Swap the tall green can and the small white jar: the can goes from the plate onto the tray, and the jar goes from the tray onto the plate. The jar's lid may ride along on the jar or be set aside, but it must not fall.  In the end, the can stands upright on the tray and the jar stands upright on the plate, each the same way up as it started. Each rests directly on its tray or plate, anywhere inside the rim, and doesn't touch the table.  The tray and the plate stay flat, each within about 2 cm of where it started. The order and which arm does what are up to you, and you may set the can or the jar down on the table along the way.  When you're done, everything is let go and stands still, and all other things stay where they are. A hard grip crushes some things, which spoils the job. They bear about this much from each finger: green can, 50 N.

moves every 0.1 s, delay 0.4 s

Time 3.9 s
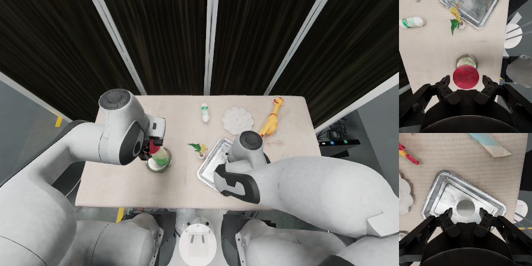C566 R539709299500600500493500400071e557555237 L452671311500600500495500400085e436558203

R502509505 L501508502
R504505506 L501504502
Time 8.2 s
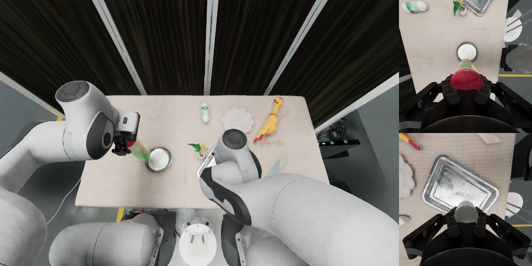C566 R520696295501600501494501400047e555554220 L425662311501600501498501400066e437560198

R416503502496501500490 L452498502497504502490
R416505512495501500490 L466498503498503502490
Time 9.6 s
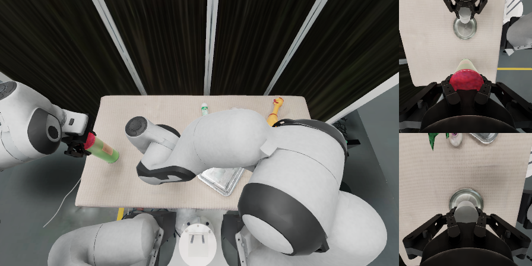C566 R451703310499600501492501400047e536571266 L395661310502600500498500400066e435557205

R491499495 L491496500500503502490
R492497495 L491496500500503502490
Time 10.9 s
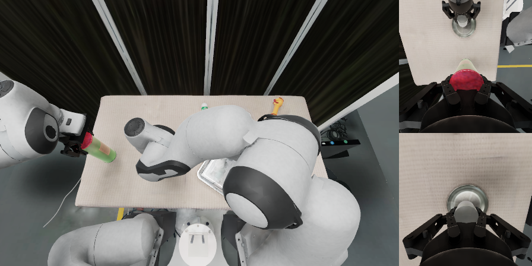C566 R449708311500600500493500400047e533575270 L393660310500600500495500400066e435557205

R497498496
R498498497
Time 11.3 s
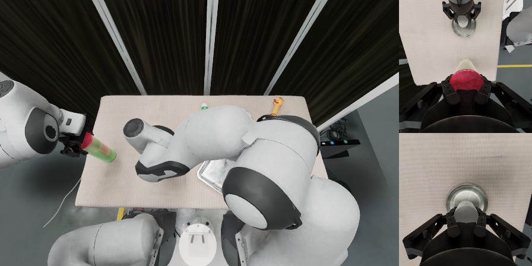C566 R448708311500600500493500400047e533575270 L393660310500600500494500400066e435557205

R502499500
R502499499
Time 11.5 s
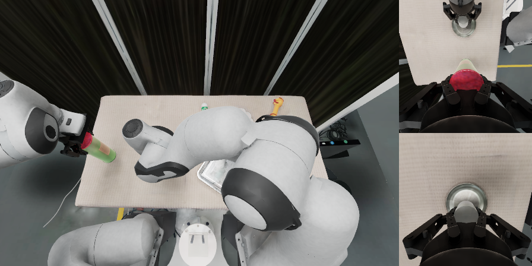C566 R448708310500600500494500400047e532575270 L392660310500600500494500400066e435557205

R502499499
R501499499
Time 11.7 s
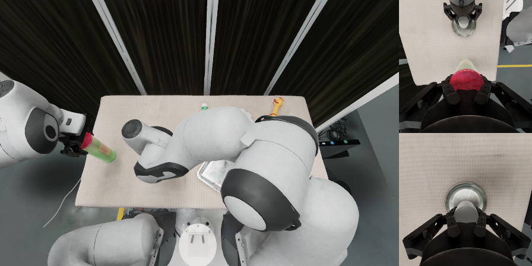C566 R448708310500600500494500400047e532575270 L392660310500600500494500400066e435557205

R501499498
R501499498
R501499499
R502499499
R502504499
R502509499
R501514498
R500518498
R499518499
R497517500
R496514502
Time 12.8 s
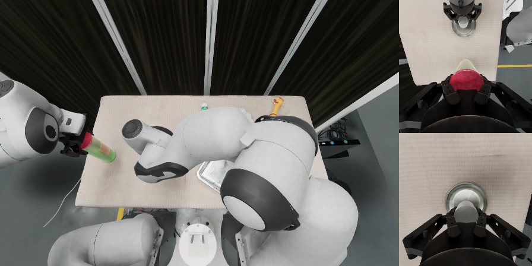C566 R448709310501600500493500400047e532575270 L392660310500600500494500400066e435557205

R495511502
R495508502
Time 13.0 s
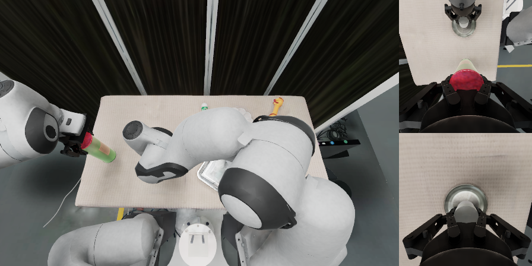C566 R449712310502600500493500400047e531576270 L392660310500600500494500400066e435557205

R495506502
R495504501
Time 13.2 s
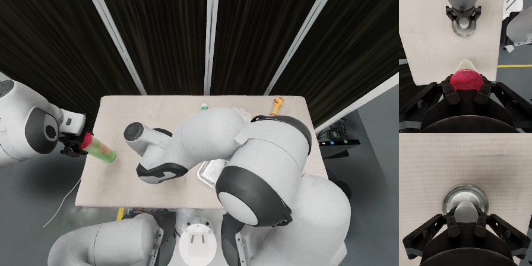C566 R449714309502600500493500400047e530577271 L392660310500600500494500400066e435557205

R495503501
R496502501
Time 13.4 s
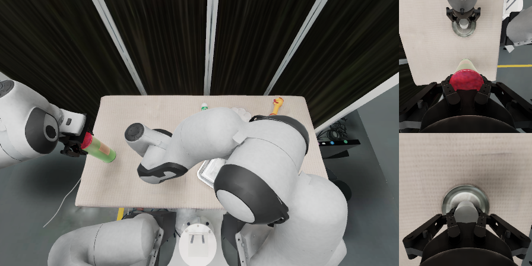C566 R449715310502600500493500400047e530578272 L392660310500600500494500400066e435557205

R496502501
R496502501
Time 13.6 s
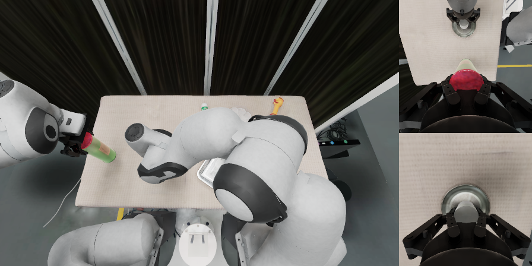C566 R449716310502600500493500400047e529578272 L393660310500600500494500400066e435557205

R496502501
R496502501
R497502501
R498502500
hold
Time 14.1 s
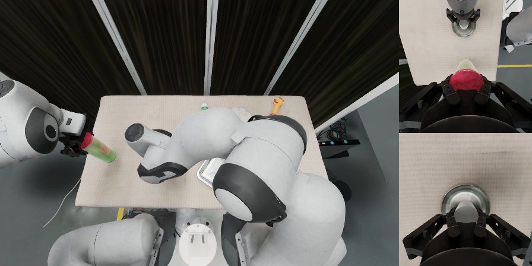C566 R449716310502600500493500400047e529578272 L393660310500600500494500400066e435557205

hold
hold
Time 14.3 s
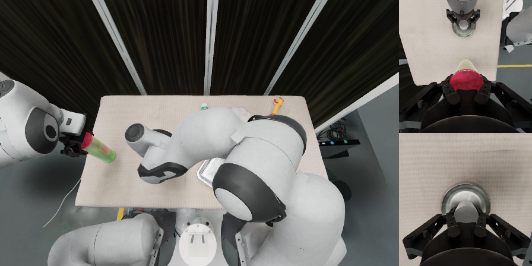C566 R448716310501600500493500400047e529579272 L393660310500600500494500400066e435557205

hold
hold
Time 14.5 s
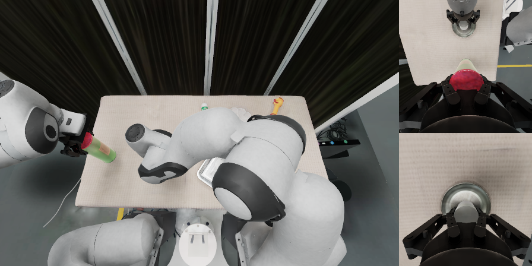C566 R448716310500600500493500400047e529579272 L393660310500600500494500400066e435557205

R500499500500500500524
R501499500500500500524
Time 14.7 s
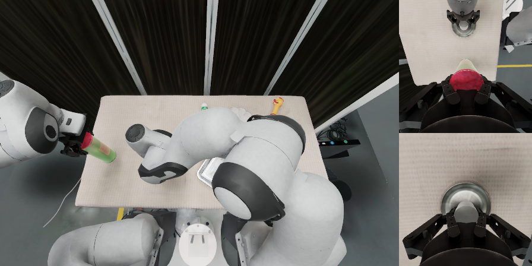C566 R448716310500600500493500400047e529579273 L393660310500600500494500400066e435557205

R501499500500500500524
R501499500500500500517
R501500500500500500507
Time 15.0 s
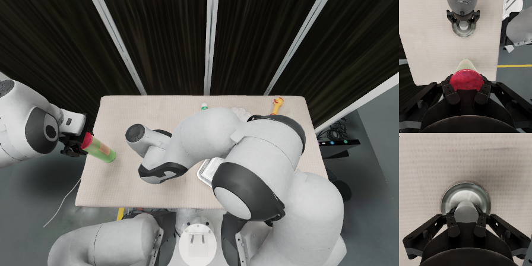C566 R448716310500600500493500400047e529579273 L393660310500600500494500400066e435557205

hold
hold
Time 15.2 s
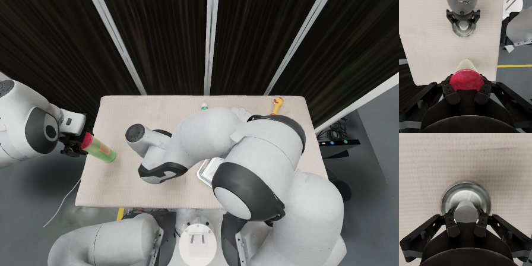C566 R448716310500600500493500400064e529579273 L393660310500600500494500400066e435557205

hold
hold
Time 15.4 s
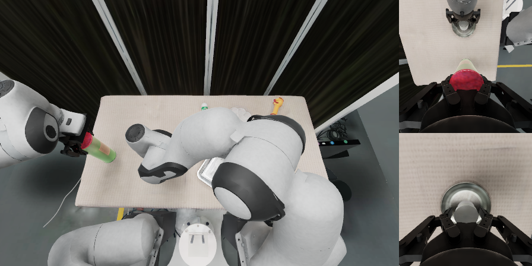C566 R448716310500600500493500400072e529579273 L393660310500600500494500400066e435557205

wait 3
R501492500
R501484500
R501468500
R501452499
R508431498
R516417498
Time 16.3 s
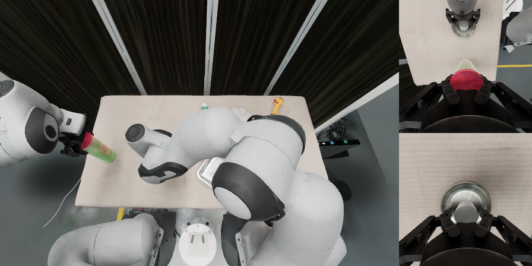C566 R448716310500600500493500400072e529579272 L393660310500600500494500400066e435557205

R536416503498499498500
R555421506498498498500
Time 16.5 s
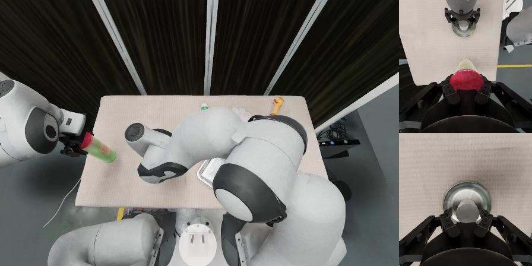C566 R446712311499600502493502400072e530577271 L393660310500600500494500400066e435557205

R575440510498498498500 L507500497
R588457511498498498500 L514500494
